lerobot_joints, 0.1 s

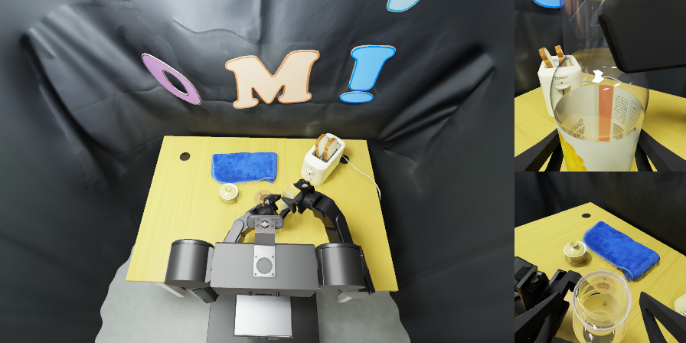R joints -4 23 8 -128 -43 20 63, 346 -102 271, 60 68 -42, 76 -65 0, 77. L joints 0 -2 -27 102 9 -30 -16, 347 -100 183, 52 -85 -5, -86 -52 0, 61. Camera -177 4 1264, 53 2 -85, 2 -100 -1
{"right_j1.pos": -4.3, "right_j2.pos": 22.6, "right_j3.pos": 8.5, "right_j4.pos": -127.8, "right_j5.pos": -43.4, "right_j6.pos": 20.3, "right_j7.pos": 62.8, "right_grip.pos": 77, "left_j1.pos": 0.5, "left_j2.pos": -2.1, "left_j3.pos": -26.9, "left_j4.pos": 101.8, "left_j5.pos": 8.8, "left_j6.pos": -30.3, "left_j7.pos": -16.4, "left_grip.pos": 61}

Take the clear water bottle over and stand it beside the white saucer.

{"right_j1.pos": -2.6, "right_j2.pos": 25.6, "right_j3.pos": 5.1, "right_j4.pos": -130.7, "right_j5.pos": -47.4, "right_j6.pos": 19.8, "right_j7.pos": 63.5, "right_grip.pos": 78, "left_j1.pos": 0.4, "left_j2.pos": -2.4, "left_j3.pos": -26.7, "left_j4.pos": 102.0, "left_j5.pos": 9.0, "left_j6.pos": -30.4, "left_j7.pos": -16.3, "left_grip.pos": 57}
